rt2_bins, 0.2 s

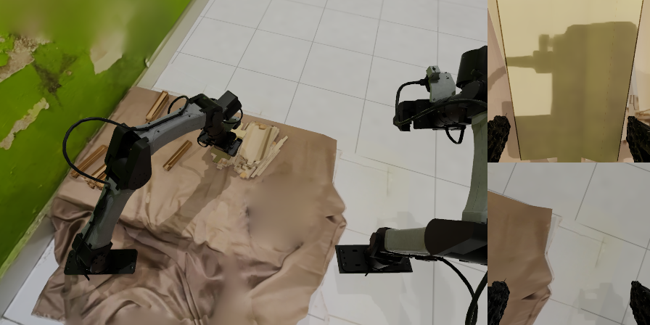R 275 -446 316, 48 -1 -88, 0 -100 2, 94. L 373 51 39, 11 -13 -99, -50 -86 5, 93. Camera -157 -8 875, 49 -1 -87, -1 -100 1

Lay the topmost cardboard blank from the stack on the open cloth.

0 128 128 128 128 128 128 0 128 128 127 128 128 128 0
